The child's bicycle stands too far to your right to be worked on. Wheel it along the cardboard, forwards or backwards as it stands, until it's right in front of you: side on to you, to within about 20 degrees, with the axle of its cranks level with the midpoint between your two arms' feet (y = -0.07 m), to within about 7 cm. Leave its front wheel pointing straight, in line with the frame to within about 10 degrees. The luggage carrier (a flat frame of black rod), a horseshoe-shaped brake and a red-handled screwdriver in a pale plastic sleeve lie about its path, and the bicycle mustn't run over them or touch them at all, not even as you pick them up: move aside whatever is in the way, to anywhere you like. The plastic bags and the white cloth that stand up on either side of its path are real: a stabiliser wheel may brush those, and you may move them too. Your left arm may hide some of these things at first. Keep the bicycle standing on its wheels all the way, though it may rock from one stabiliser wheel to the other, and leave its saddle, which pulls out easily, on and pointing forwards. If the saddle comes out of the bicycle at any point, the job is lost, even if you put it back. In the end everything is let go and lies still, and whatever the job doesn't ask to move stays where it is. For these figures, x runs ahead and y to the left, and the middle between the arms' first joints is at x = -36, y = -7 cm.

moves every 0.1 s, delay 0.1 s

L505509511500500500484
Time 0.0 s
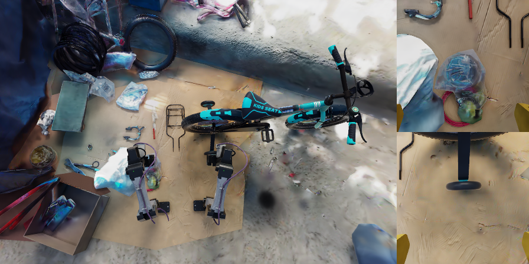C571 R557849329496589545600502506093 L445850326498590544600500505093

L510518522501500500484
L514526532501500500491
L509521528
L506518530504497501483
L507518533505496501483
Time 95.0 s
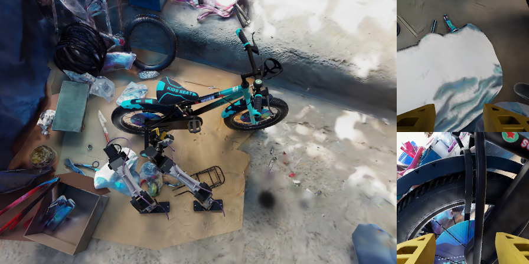C571 R472828363508515599570570484047 L406872329479593529583501556037

R499497500
R499497500
R499497500
R499497500
R499497500
R499497500
R499497500
R499497500
R499497500
R499497501
R500497501
R499499501
R499500501
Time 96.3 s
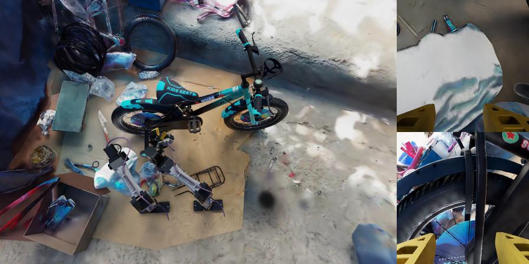C571 R472827363508515599569570484047 L406872329479593529583501556037

hold
hold
hold
hold
hold
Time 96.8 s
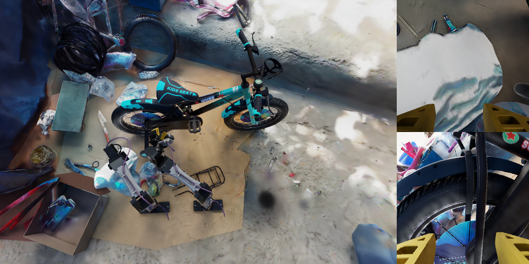C571 R472827363508515599569570484047 L406872329479593529583501556037

done
